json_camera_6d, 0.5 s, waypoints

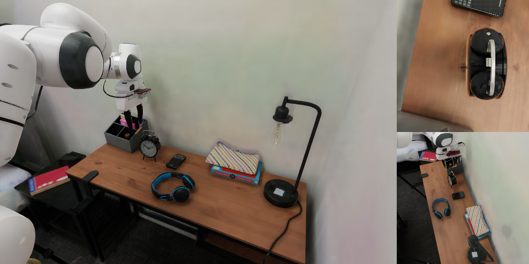R -288 -39 988, -3 92 39, -24 37 -90, 76. Camera 643, -1 -86 -51
{"arm": {"position": [-0.288, -0.039, 0.988], "rotation": [0.969, 0.117, -0.216, -0.244, 0.369, -0.897], "gripper": 0.076}}

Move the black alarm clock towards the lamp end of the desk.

{"arm": {"position": [-0.229, -0.001, 0.987], "rotation": [0.969, 0.124, -0.213, -0.245, 0.368, -0.897], "gripper": 0.075}}
